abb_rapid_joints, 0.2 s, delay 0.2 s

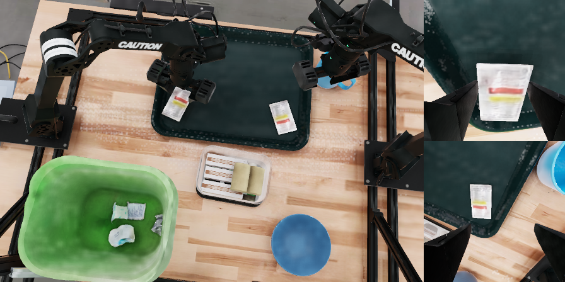R joints -40 91 76 -75 -10 25, 159 -237 158, -12 10 -99, 39 -91 -14, 74. L joints 26 122 88 -63 9 -47, 132 118 41, -19 6 -98, -29 -96 0, 54. Camera -222 -1 953, 25 2 -97, 12 -99 1
T_ROB_R: MoveAbsJ [-40.5,91.1,75.8,-75.1,-9.6,24.8], vmax, fine, tool0;
T_ROB_R: g_MoveTo 73.6;
T_ROB_L: MoveAbsJ [25.8,122.0,88.2,-63.2,9.1,-46.8], vmax, fine, tool0;
T_ROB_L: g_MoveTo 54.4;

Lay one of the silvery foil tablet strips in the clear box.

T_ROB_R: g_MoveTo 74.0;
T_ROB_L: MoveAbsJ [16.9,118.8,98.6,-72.7,10.6,-61.1], vmax, fine, tool0;
T_ROB_L: g_MoveTo 47.6;
